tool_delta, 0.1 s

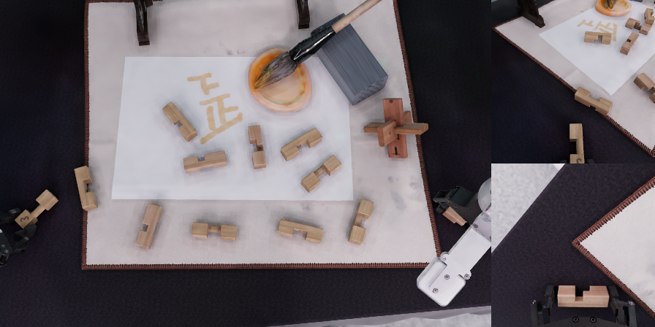R 291 844 184, 2 100 2, -75 0 66, 70. L -346 841 184, 46 74 49, 74 -2 -67, 28. Camera 860, -2 95 31, 100 2 0

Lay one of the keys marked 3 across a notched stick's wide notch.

R499501500500500500459 L502499501500500500472
